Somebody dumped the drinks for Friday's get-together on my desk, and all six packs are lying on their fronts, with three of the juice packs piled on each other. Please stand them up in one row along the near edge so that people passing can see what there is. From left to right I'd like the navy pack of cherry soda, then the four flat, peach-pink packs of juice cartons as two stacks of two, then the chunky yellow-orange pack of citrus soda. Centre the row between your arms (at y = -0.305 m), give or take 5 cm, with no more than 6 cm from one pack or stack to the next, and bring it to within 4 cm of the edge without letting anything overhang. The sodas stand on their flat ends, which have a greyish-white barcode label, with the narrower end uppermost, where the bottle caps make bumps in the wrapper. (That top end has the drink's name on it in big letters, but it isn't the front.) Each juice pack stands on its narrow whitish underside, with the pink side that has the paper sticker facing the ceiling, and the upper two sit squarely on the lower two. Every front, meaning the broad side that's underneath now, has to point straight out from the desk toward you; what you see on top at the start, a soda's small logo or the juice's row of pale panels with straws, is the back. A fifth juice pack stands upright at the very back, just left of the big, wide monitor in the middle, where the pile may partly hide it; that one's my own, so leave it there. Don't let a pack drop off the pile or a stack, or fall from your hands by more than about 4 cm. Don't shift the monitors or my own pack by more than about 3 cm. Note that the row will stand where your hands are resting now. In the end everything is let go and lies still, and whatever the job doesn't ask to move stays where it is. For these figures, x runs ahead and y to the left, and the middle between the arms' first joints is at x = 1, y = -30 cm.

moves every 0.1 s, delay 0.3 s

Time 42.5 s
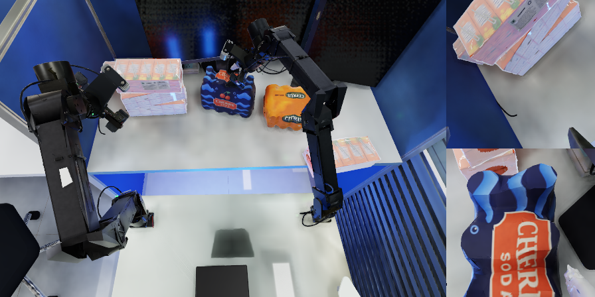C562 R508666414440578516528502596087 L422632359499571570572549451086

R501505502501501500492
R501503502500501499492
R501503502500501499484
R501503502500501499492
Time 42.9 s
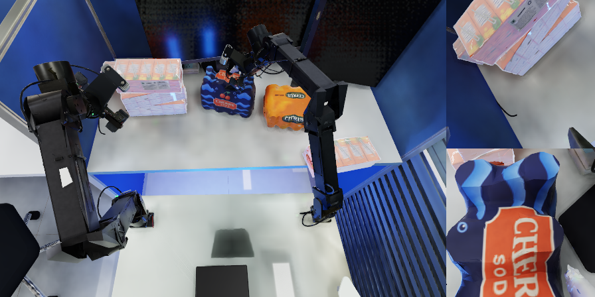C562 R507669415439577517528501596087 L422632359499571570572549451086

R502503502500501499484
R501503502500501499492
R501503502500501499492
R501503502500501499492
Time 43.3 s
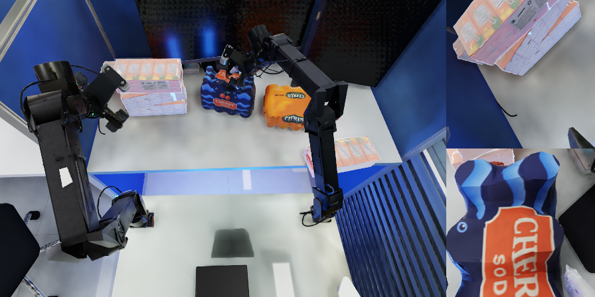C562 R507669415439577517528501596085 L422632359499571570572549451086

R501502502
R501502502
R501502501
R501502501
R501502501
R501502501
R501502501
R501502501
R501502501
R501501501
R501501501
R501501501
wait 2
R500502498499500500490
R500502496498499500490
R498503490496498500490
R496505483493496500490
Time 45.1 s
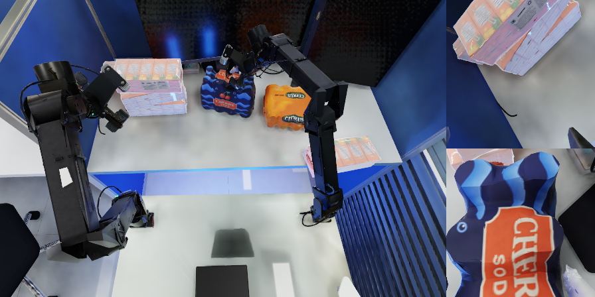C562 R507669415439577518529501596085 L422632359499571570572549451086

R495505478492494500490
R493505473491492501490
R492504470492489501490
R491504466492487502490
R490503461492484502490
